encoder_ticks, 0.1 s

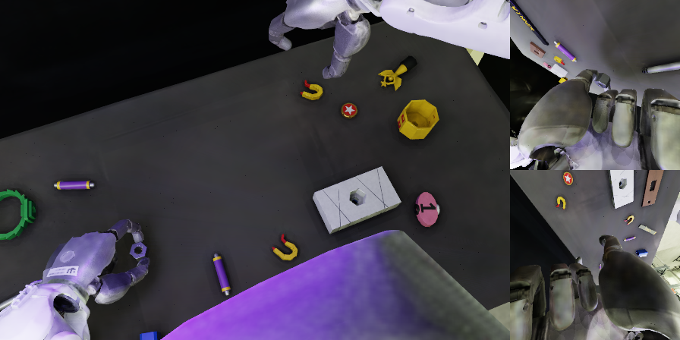R joints 127 -48 -36 93 -94 25 10, 513 -185 270, -2 -3 -100, -92 -40 3, 58, tips -35 -62 204, -33 -130 202, -14 -76 99, 6 -79 90, 22 -88 79. L joints 82 -61 -31 105 -83 -19 -14, 402 141 51, 4 -48 -88, 100 3 3, 24, tips -43 80 195, -41 113 196, -18 73 100, 1 74 93, 22 80 85. Camera 187 29 789, 35 -14 -93, -37 -93 0
3492,1507,1642,3102,978,2338,2161,58,-35,-62,204,-33,-130,202,-14,-76,99,6,-79,90,22,-88,79,2979,1351,1698,3245,1104,1831,1888,24,-43,80,195,-41,113,196,-18,73,100,1,74,93,22,80,85

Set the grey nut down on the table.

3492,1507,1642,3102,978,2338,2161,57,-35,-62,204,-33,-130,202,-14,-76,99,6,-79,90,22,-88,79,2938,1447,1776,3130,1092,1882,1923,0,-43,80,195,-41,113,196,-18,73,100,1,74,93,22,80,85
